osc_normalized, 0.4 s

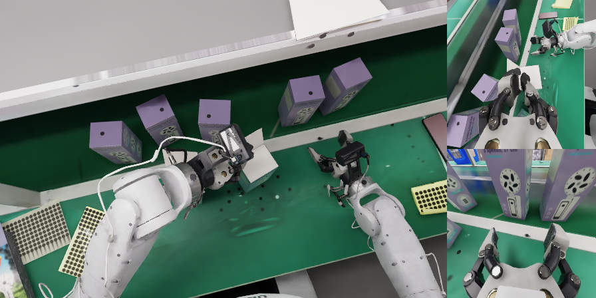R 411 -336 57, 95 25 -18, 25 -97 -1, 100. L 376 -80 270, 29 -83 -47, -96 -26 -12, 0. Camera 234 3 921, 24 -6 -97, -22 -97 0

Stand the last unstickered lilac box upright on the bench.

[0.148, -0.253, -0.001, 0.002, -0.009, -0.034, -0.67, 0.000, 0.000, 0.000, 0.000, 0.000, 0.000, 1.00]
